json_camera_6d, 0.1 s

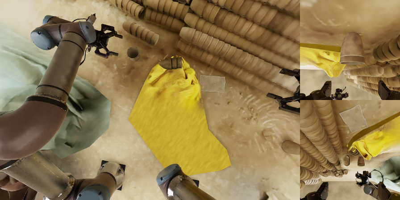R 419 -60 457, -74 -43 53, -51 86 -1, 87. L -144 -262 653, 96 23 18, 23 -97 4, 83. Camera 754, -8 -5 -100
{"right": {"position": [0.419, -0.060, 0.457], "rotation": [0.450, 0.270, 0.851, -0.506, 0.862, -0.006], "gripper": 0.087}, "left": {"position": [-0.144, -0.262, 0.653], "rotation": [-0.187, -0.005, 0.982, 0.226, -0.973, 0.038], "gripper": 0.083}}

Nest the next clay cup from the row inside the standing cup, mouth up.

{"right": {"position": [0.419, -0.060, 0.457], "rotation": [0.450, 0.270, 0.851, -0.506, 0.862, -0.006], "gripper": 0.088}, "left": {"position": [-0.147, -0.264, 0.651], "rotation": [-0.193, -0.007, 0.981, 0.221, -0.974, 0.036], "gripper": 0.083}}
